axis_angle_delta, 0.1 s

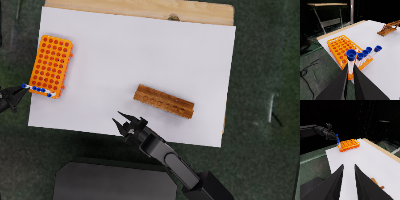R 443 -17 219, 48 81 -34, 86 -51 0, 27. L 509 355 98, 65 -65 -40, -71 -71 0, 11. Camera 469 -128 1507, 4 1 -100, 12 -99 0

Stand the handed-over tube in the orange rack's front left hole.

right position: 0.0 0.0 0.0; rotation: 0.08 0.13 0.99 0.1; gripper: 2.8
left position: -0.2 -0.5 -1.2; rotation: -0.58 0.71 -0.39 0.9; gripper: 0.5
